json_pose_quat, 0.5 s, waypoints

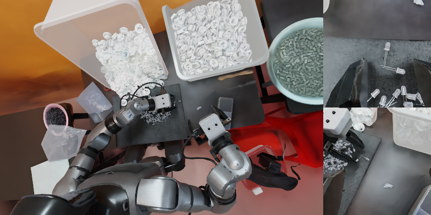R 164 -285 185, 73 30 -61, 35 -94 -4, 80. L 239 -183 27, -1 -72 -69, -100 1 0, 42. Camera 181 -269 696, 7 20 -98, -20 -96 -21
{"right": {"position": [0.164, -0.285, 0.185], "rotation": [0.096, -0.885, -0.151, -0.430], "gripper": 0.080}, "left": {"position": [0.239, -0.183, 0.027], "rotation": [0.281, 0.647, -0.653, 0.275], "gripper": 0.042}}

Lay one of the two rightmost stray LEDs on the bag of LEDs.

{"left": {"position": [0.238, -0.185, 0.025], "rotation": [0.282, 0.647, -0.654, 0.274], "gripper": 0.011}}
